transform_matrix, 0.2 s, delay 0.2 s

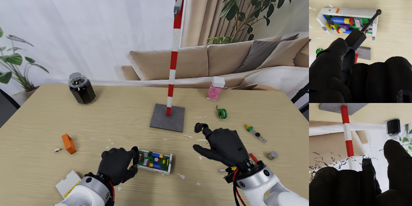R 381 -144 213, 35 82 -45, -89 14 -44, 34, tips 6 -126 205, 17 -161 196, -4 -128 129, 4 -129 100, 23 -132 101. L 326 51 133, 6 -70 -72, 99 14 -6, 6, tips -4 155 187, 2 156 177, -21 139 96, -6 135 87, 10 128 81. Camera 161 -12 621, 68 1 -74, 0 -100 -1
right matrix: 0.296 -0.890 0.347 0.381 -0.555 0.135 0.821 -0.144 -0.777 -0.435 -0.454 0.213; gripper: 0.034; thumb: 0.006 -0.126 0.205; index: 0.017 -0.161 0.196; middle: -0.004 -0.128 0.129; ring: 0.004 -0.129 0.100; little: 0.023 -0.132 0.101
left matrix: -0.137 0.989 0.057 0.326 0.705 0.138 -0.696 0.051 -0.696 -0.055 -0.716 0.133; gripper: 0.006; thumb: -0.004 0.155 0.187; index: 0.002 0.156 0.177; middle: -0.021 0.139 0.096; ring: -0.006 0.135 0.087; little: 0.010 0.128 0.081

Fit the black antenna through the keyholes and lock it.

right matrix: 0.311 -0.864 0.396 0.380 -0.450 0.233 0.862 -0.123 -0.837 -0.446 -0.316 0.214; gripper: 0.032
left matrix: -0.289 0.947 0.143 0.340 0.465 0.270 -0.843 0.042 -0.837 -0.177 -0.518 0.155; gripper: 0.000
